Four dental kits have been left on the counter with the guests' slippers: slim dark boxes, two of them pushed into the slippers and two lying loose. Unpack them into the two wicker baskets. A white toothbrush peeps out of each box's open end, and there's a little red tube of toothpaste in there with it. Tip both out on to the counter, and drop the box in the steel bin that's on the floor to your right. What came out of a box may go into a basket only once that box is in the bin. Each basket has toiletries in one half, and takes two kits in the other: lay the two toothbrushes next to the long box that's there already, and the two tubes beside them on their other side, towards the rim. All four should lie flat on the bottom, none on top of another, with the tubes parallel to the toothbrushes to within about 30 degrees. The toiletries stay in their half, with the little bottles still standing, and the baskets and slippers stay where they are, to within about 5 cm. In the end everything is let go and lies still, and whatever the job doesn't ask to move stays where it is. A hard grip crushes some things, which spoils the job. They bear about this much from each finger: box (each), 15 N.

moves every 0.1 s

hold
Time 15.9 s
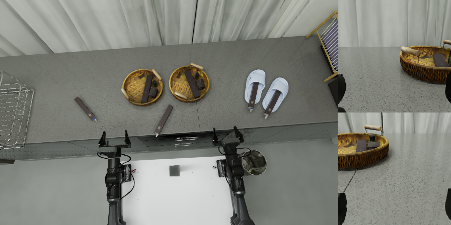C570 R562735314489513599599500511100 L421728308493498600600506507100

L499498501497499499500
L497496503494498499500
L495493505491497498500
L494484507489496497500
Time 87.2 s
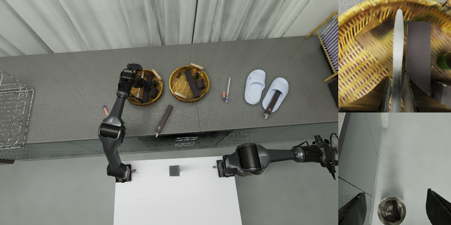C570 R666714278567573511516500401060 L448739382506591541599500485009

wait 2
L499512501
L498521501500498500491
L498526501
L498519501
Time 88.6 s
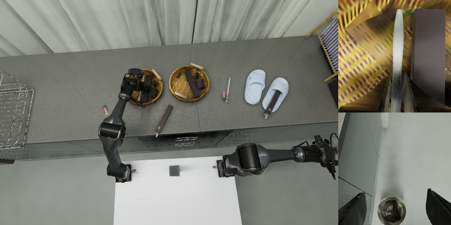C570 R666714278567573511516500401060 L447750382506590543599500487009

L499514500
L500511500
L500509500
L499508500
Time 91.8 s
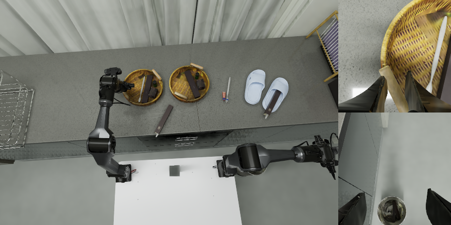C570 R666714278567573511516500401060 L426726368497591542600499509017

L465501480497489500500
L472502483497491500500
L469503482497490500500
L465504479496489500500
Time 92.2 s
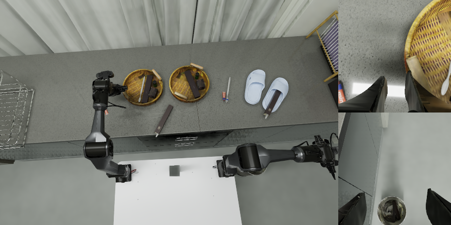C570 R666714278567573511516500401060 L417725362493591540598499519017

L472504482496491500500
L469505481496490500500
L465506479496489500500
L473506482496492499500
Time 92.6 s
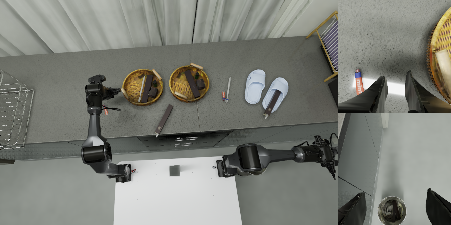C570 R666714278567573511516500401060 L408725356490592538596499528017

L471513482496491499500
L469520480496491499500
L477519485496493499500
L481523489497494500500
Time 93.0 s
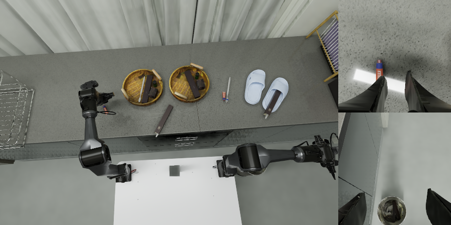C570 R666714278567573511516500401060 L399729350487593534593500537017

L485525493498496500500
L487527493498496499500
L489521495498497500500
L490518496
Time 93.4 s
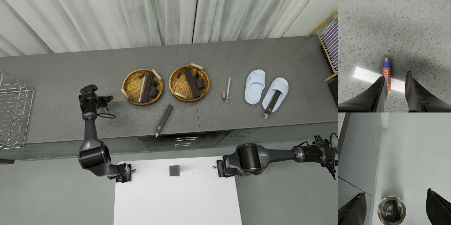C570 R666714278567573511516500401060 L397736348486593533592500540017

L492517497
L493518497499498500500
L494516497
L494515497
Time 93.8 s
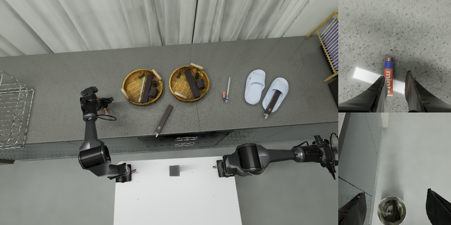C570 R666714278567573511516500401060 L396740348485593534591499541017

L494513497
L494513497498498500500
L494513497498498500500
L495511497497499499500
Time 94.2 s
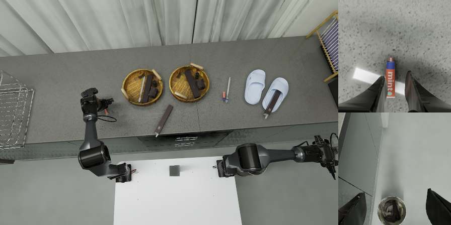C570 R666714278567573511516500401060 L395742348485593534591500541017

L495509497497499499500
L496508498
L498508498
L498508498
L498508498
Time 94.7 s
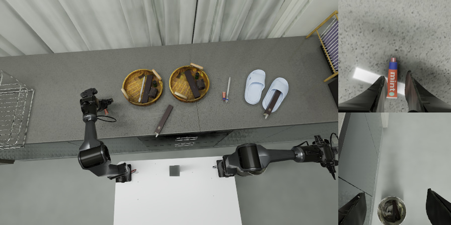C570 R666714278567573511516500401060 L394742347485593534591500542017

L498508498
L499506499
L500503499
hold
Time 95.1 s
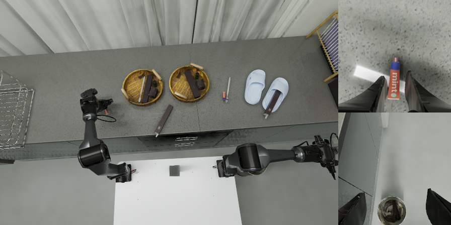C570 R666714278567573511516500401060 L394744347485594532591500542017

hold
hold
hold
hold
hold
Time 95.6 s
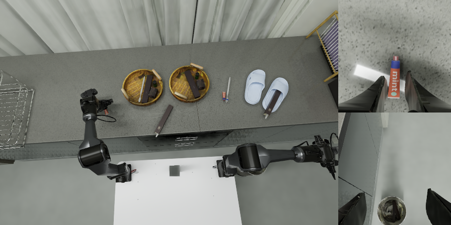C570 R666714278567573511516500401060 L394744347485594532591500542017

L500509499501500500519
L500516498501500500519
L500521497501500500510
L500515499
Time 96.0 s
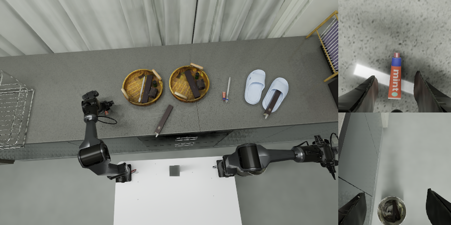C570 R666714278567573511516500401060 L394748346485594531591500542035

L500513500
L499511501
L499512501
L499512501
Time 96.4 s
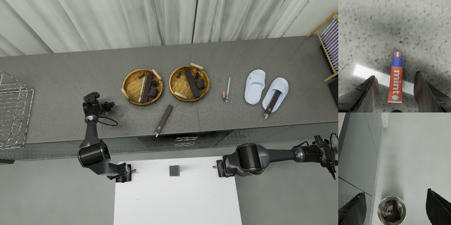C570 R666714278567573511516500401060 L394752345485594532591500542035

L500511501
L500511501
L500511501
L499508501
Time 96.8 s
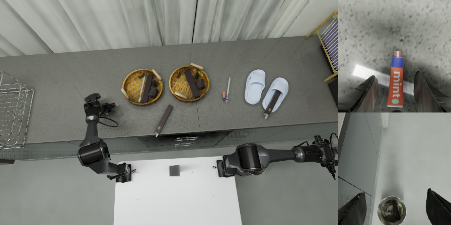C570 R666714278567573511516500401060 L394754345486594532591500542035

L499505501
L500502501
hold
hold
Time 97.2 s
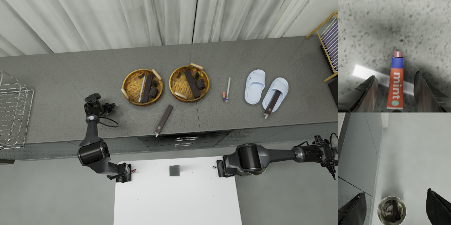C570 R666714278567574511516500401060 L394755346486594532591500542035

hold
hold
hold
hold
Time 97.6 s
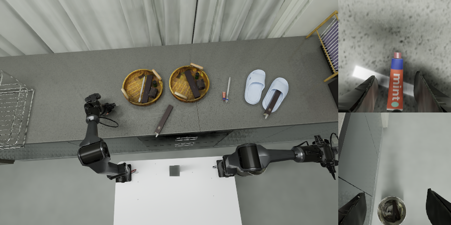C570 R666714278567574511516500401060 L394755346485593533591500542035

hold
L500501499499499500473
L500501499499499500473
L500501499499499500485
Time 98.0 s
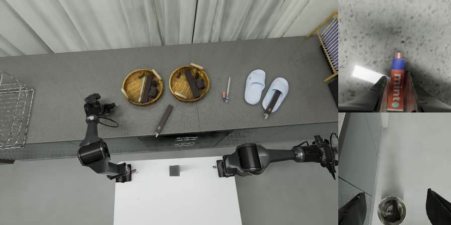C570 R666714278567574511516500401060 L394755346485593533590499543013

L500501499499500500495
L500501499499500500495
L500501499499501500495
L503484501500502500504
L506467504
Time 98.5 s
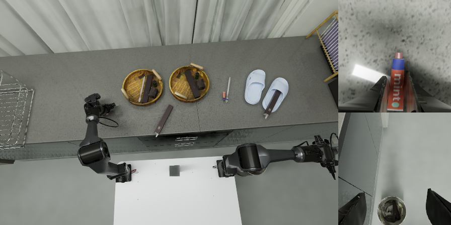C570 R666714278567574511516500401060 L394754345486594531590500543013

L511447509500504500500
L516432514502506501500
L524431519504509501500
L531436523504511501500
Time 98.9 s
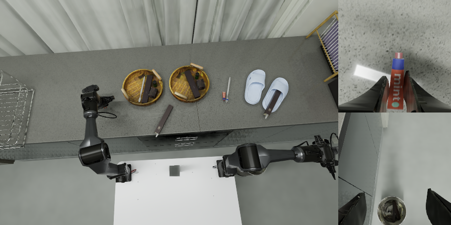C570 R666714278567574511516500401060 L398737351487594532592500538013

L535453526504513501500
L537469528504513500500
L527485520503510500500
L527491522503510500500
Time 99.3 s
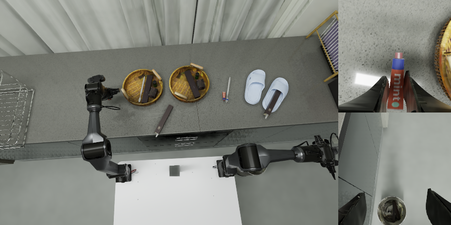C570 R666714278567574511516500401060 L407729359490593535596501527013

L530491525504511500500
L526490522504509500500
L529489523505510499500
L531488525505511499500
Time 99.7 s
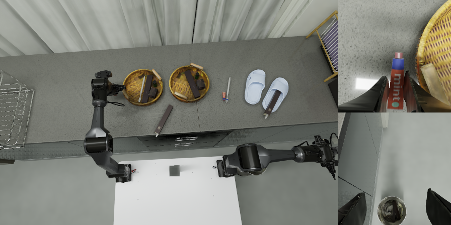C570 R666714278567574511516500401060 L415730366493593537598501518013

L527487521505509499500
L530487522505510499500
L532486525506511499500
L527485520506510499500
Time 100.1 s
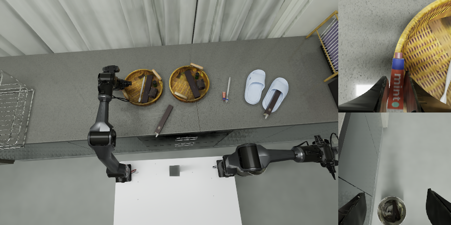C570 R666714278567574511516500401060 L422730374496592539600501508013

L530485522506511499500
L532485524506511499500
L527484520506509499500
L526491517505509499500
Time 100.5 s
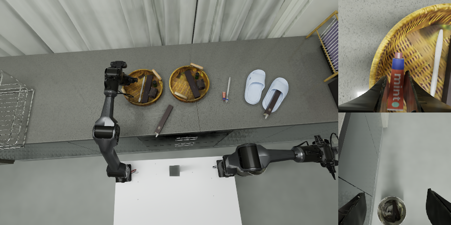C570 R666714278567574511516500401060 L430732381500592540600501498013

L523495515504508499500
L523496516503508499500
L518491512504506498500
L514491507504505498500
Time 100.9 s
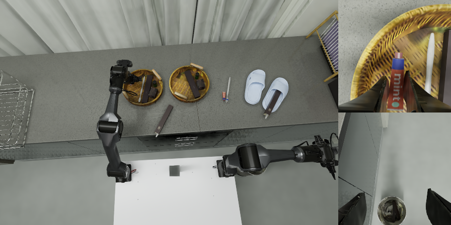C570 R666714278567574511516500401060 L434737385502593537600502492013

L511490505504504498500
L511489505504503498500
L511489506504503498500
L510487506505503498500
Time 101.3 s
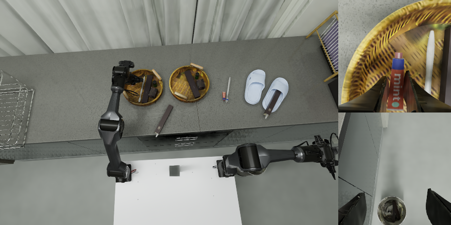C570 R666714278567574511516500401060 L436741386502594535600502490013

L510485505505503498500
L510485505505503498500
L510485506505503498500
L509482505506502498500
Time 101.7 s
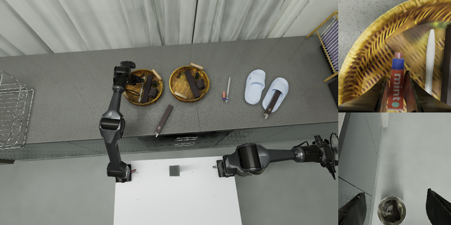C570 R666714278567574511516500401060 L436744387502594533599502489013

L508479504506502498500
L507477504506502497500
L507476504507502497500
L506476503506502498500
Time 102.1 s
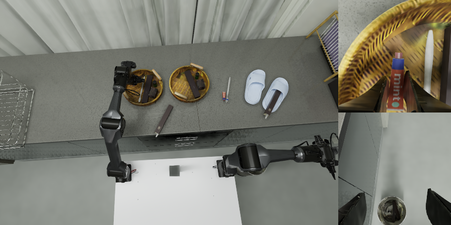C570 R666714278567574511516500401060 L437744387503594533599501489013

L506477503506501498500
L505478502506501498500
L504483501504501498500
L503489501503501499500
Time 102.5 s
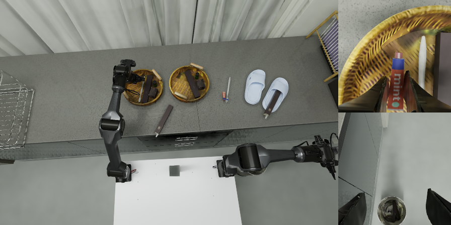C570 R666714278567574511516500401060 L438739388504593537599500488013

L501496501
hold
hold
hold
L497511503501500500500
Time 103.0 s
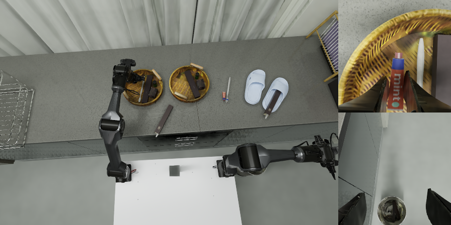C570 R666714278567574511516500401060 L438739388505592539599500487013

L495520505502500500500
L494525506503500499500
L494520504
L496516503
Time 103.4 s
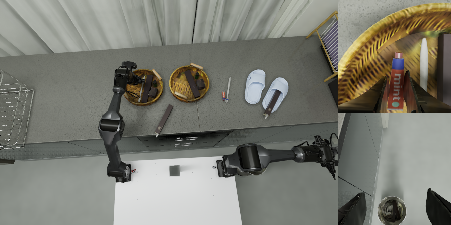C570 R666714278567574511516500401060 L439745389506591541599500486013

L495513502
L495513501
L496513500
L496512500
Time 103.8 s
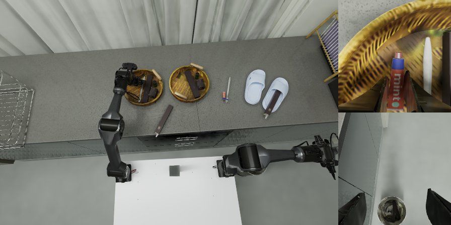C570 R666714278567574511516500401060 L438748390506591541599500486013

L496512500
L496512500
L496513500
L496510500
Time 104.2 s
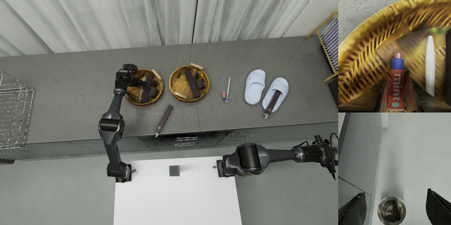C570 R666714278567574511516500401060 L438751390506591542599500486013

L496508500
L496506500
L496506499
L496506499
L496506499
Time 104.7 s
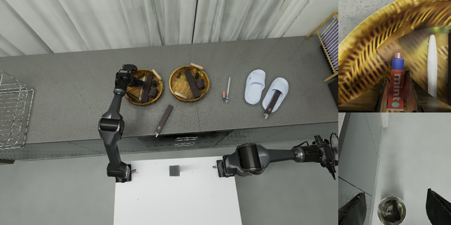C570 R666714278567574511516500401060 L438751390506591542599500486013

L497504500
L499503500
L500503500
hold
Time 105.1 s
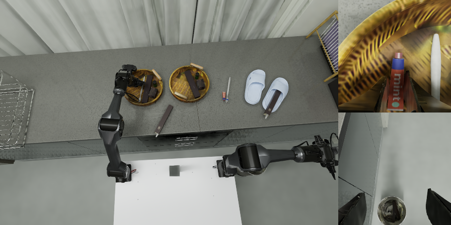C570 R666714278567574511516500401060 L437752389506591541599500487013

hold
hold
hold
hold
L500500500500500500531
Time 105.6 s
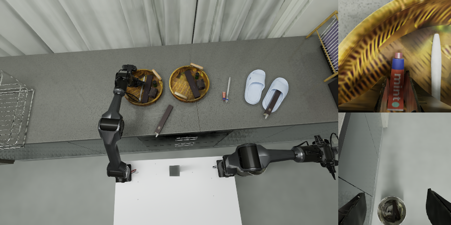C570 R666714278567574511516500401060 L437752390506591541599500487018

L500500500500500500531
L500500500500500500520
hold
hold
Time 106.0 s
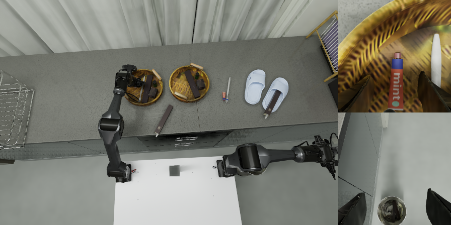C570 R666714278567574511516500401060 L437752390506591541599500487043

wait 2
L500483498
L501467497
L506454486500501501500
L510447476500502501500
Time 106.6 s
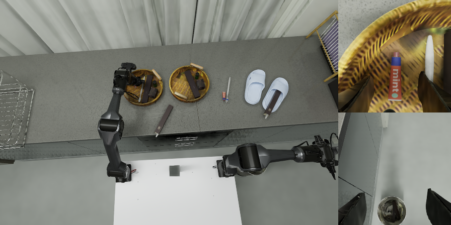C570 R666714278567574511516500401060 L438745388506591540599500486043

L515460465500503501500
L519475460500504501500
L515489470499503501500
L514498471499503501500
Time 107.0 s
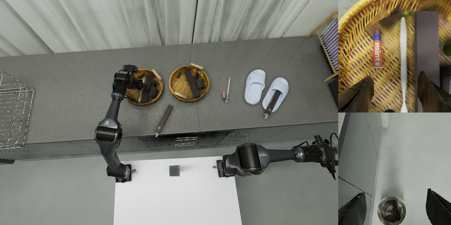C570 R666714278567574511516500401060 L444737377508592539598499482043

L515500469499504501500
L512500474500503501500
L514499473500503502500
L515500469499503502500
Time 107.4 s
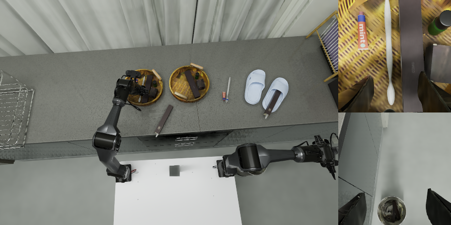C570 R666714278567574511516500401060 L448736368509592538598499478043

L512501475499503502500
L513501473499503501500
L514502469499504502500
L512503475499503502500
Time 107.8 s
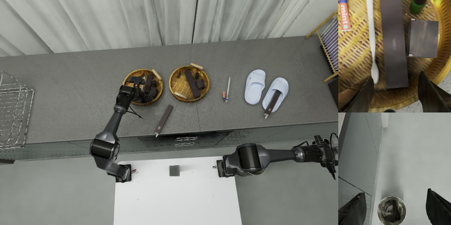C570 R666714278567574511516500401060 L453736358511592537597499474043

L513503473499503502500
L514504469499503502500
L511505475498503502500
L513505473498503502500
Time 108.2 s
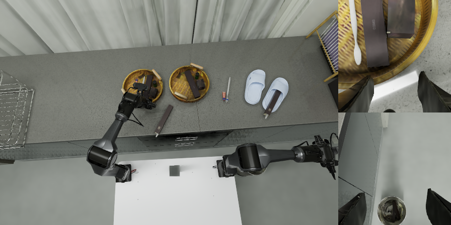C570 R666714278567574511516500401060 L458735349512592536596499470043

L514506470498504502500
L511506475498503503500
L512507473498503503500
L513507469498503503500
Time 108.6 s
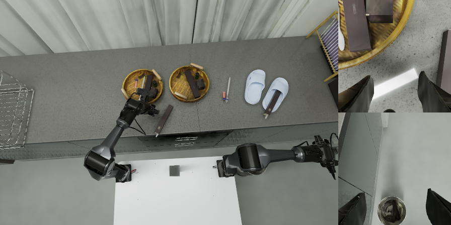C570 R666714278567574511516500401060 L463735340514592536594499467043

L510508474498502503500
L511507473497503503500
L513508470497503503500
L510508475497503504500
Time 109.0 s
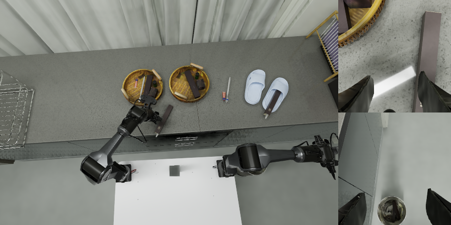C570 R666714278567574511516500401060 L469734331516592535593497463043

L508509475497503504500
L507510476497502505500
L507510476497502505500
L504510481497501505500
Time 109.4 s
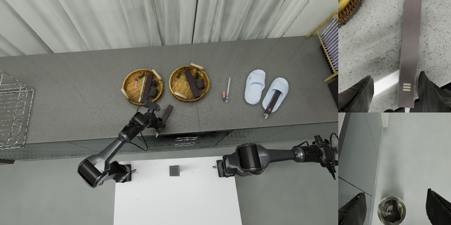C570 R666714278567574511516500401060 L473734323518592534592497460043

L502512486497501505500
L501514488497501506500
L500516490497501506500
L500515492498501506500
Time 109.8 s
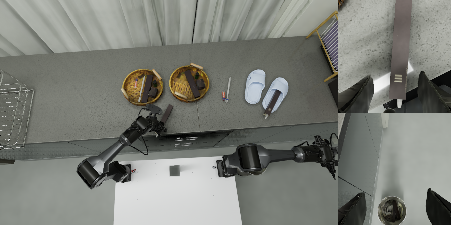C570 R666714278567574511516500401060 L475735319518593532591497459043

L499514493498501505500
L500514494499501505500
L500513495499501505500
L500513496499501505500
